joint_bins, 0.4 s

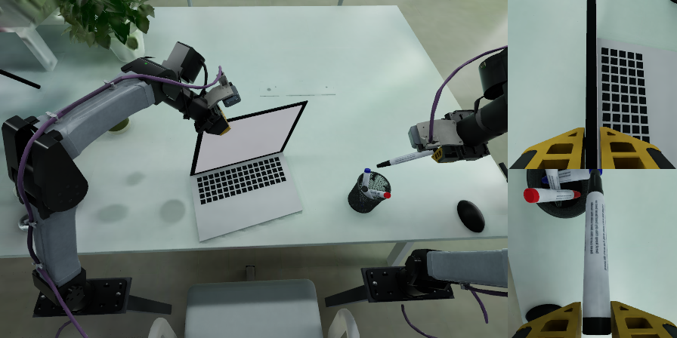R joints -10 78 86 -87 -6 -102, 243 -425 242, 19 7 -98, 98 4 20, 15. L joints -33 123 114 -54 31 30, 383 47 175, 5 -65 -76, -95 -27 17, 5. Camera -71 -2 720, 50 -3 -86, -4 -100 1

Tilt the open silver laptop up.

138 147 125 146 106 131 0 121 116 120 132 116 128 0
